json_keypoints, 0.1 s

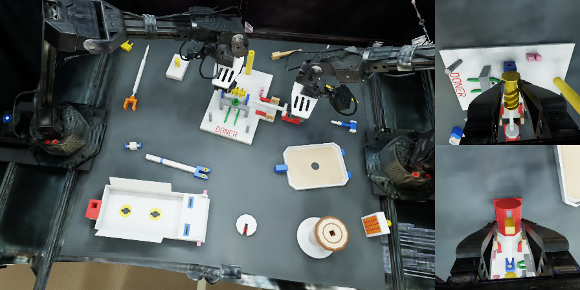R 130 -164 44, 0 1 -100, -97 23 0, 36. L 175 24 67, 0 5 -100, 97 -24 -1, 17. Camera -305 21 802, 38 2 -93, 9 -100 1
{"right": {"points": [129.7, -164.9, 164.0, 157.1, -170.4, 44.0, 102.8, -157.7, 44.0]}, "left": {"points": [175.3, 18.2, 186.6, 193.6, 19.8, 66.6, 157.2, 28.8, 67.0]}}

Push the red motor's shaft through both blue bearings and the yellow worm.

{"right": {"points": [129.7, -165.0, 164.0, 139.7, -166.4, 44.0, 120.2, -161.8, 44.0]}, "left": {"points": [173.8, 15.2, 187.7, 184.3, 18.1, 67.7, 164.9, 22.9, 67.8]}}
